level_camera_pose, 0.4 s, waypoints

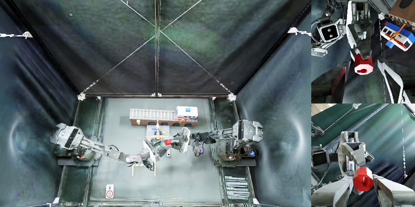R 75 945 226, -88 -41 -25, 15 -73 67, 30. L 60 944 219, 89 23 38, -44 57 69, 43. Camera 1228, 0 90 44, 100 0 0
R519736307412459475515427567030 L515736305589523538456557569043

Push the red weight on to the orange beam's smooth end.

R519736307412459476515427567017 L507734301590523538456557569044
